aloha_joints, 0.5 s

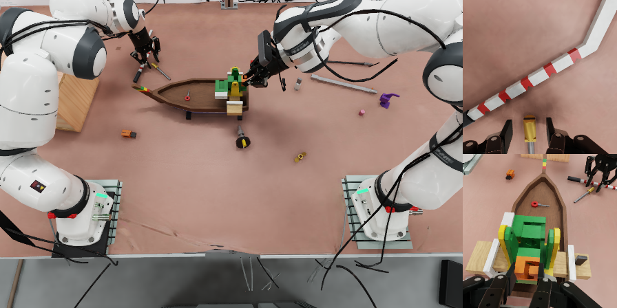R joints 44 12 -2 -129 82 148 -119, 412 -58 170, 1 71 -71, 100 -1 -1, 29. L joints -30 47 22 -93 -33 124 -37, 624 343 21, -16 -16 -97, 70 -71 0, 45. Camera -225 8 1027, 37 -1 -93, -2 -100 0
[-0.531, 0.813, 0.383, -1.615, -0.582, 2.162, -0.650, 0.51, 0.776, 0.213, -0.038, -2.254, 1.434, 2.592, -2.070, 0.33]

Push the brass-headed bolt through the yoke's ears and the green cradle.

[-0.535, 0.811, 0.377, -1.633, -0.587, 2.183, -0.641, 0.51, 0.776, 0.213, -0.038, -2.254, 1.434, 2.592, -2.070, 0.00]
